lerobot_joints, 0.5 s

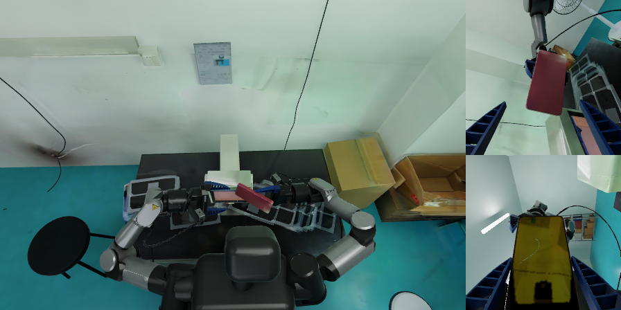R joints 109 -140 -98 -95 -24 -74 63, 326 -72 402, -12 97 19, -13 18 -98, 83. L joints -32 72 4 -124 -47 -55 12, 306 56 449, 10 -97 -22, -46 16 -88, 102. Camera -83 11 1365, 55 1 -84, -3 -100 -3
{"right_j1.pos": 108.8, "right_j2.pos": -140.1, "right_j3.pos": -97.8, "right_j4.pos": -94.9, "right_j5.pos": -23.8, "right_j6.pos": -74.2, "right_j7.pos": 62.7, "right_grip.pos": 81, "left_j1.pos": -31.7, "left_j2.pos": 72.0, "left_j3.pos": 4.4, "left_j4.pos": -124.3, "left_j5.pos": -46.6, "left_j6.pos": -54.9, "left_j7.pos": 12.4, "left_grip.pos": 100}

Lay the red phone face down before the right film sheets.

{"right_j1.pos": 114.9, "right_j2.pos": -141.6, "right_j3.pos": -96.1, "right_j4.pos": -96.7, "right_j5.pos": -30.1, "right_j6.pos": -77.0, "right_j7.pos": 63.6, "right_grip.pos": 64, "left_j1.pos": -47.9, "left_j2.pos": 63.6, "left_j3.pos": -12.0, "left_j4.pos": -115.7, "left_j5.pos": -53.0, "left_j6.pos": -60.3, "left_j7.pos": 20.5, "left_grip.pos": 100}
